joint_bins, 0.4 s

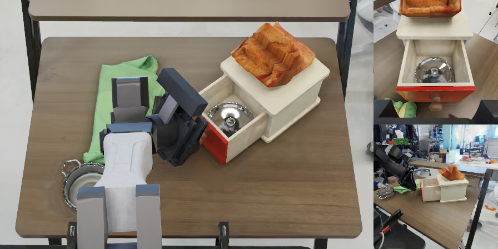R joints 5 129 88 -13 41 39, 518 -46 68, 50 -62 -61, -76 -65 3, 39. Camera -16 -63 1056, 50 2 -87, 4 -100 0

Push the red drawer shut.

124 131 126 139 127 121 133
